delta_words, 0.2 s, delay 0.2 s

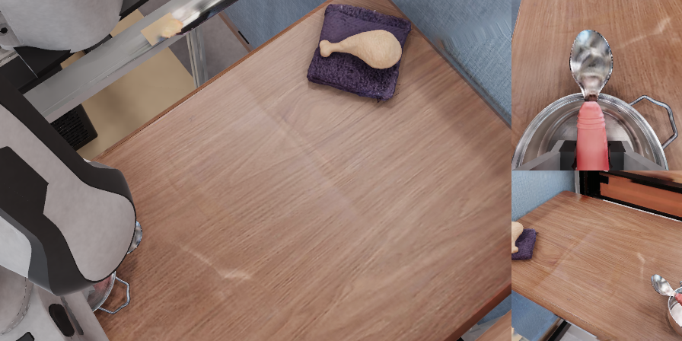R -190 753 148, 26 93 24, 54 7 -84, 22. Camera 780, 0 94 33, 100 0 0

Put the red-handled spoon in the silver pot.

R left 1 up 1 away 2 tipaway 0 close 22
